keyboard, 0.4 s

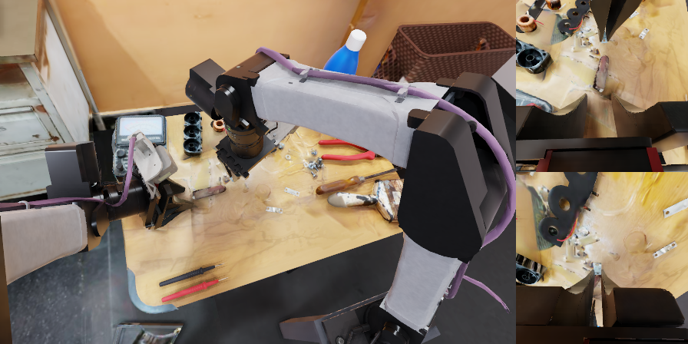R 42 517 273, 18 97 16, 68 -1 -73, 9. L -56 533 223, 83 33 46, 51 -11 -85, 36. Camera 554, 15 87 47, 99 -16 0

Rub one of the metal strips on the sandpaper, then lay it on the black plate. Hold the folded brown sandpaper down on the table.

R> x9 L> d10 f17 s5 k2
